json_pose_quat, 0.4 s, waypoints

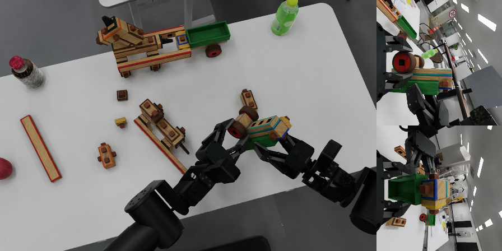R 404 -194 167, 78 62 -14, 59 -79 -18, 52. L 438 -132 179, 61 -77 -19, -77 -51 -37, 51. Camera 239 46 1045, 27 -7 -96, -25 -97 0
{"right": {"position": [0.404, -0.194, 0.167], "rotation": [0.271, -0.731, -0.184, -0.598], "gripper": 0.052}, "left": {"position": [0.438, -0.132, 0.179], "rotation": [0.163, 0.616, -0.465, 0.614], "gripper": 0.051}}

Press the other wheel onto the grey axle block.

{"right": {"position": [0.399, -0.186, 0.170], "rotation": [0.281, -0.727, -0.190, -0.598], "gripper": 0.011}, "left": {"position": [0.435, -0.127, 0.180], "rotation": [0.168, 0.603, -0.468, 0.624], "gripper": 0.010}}
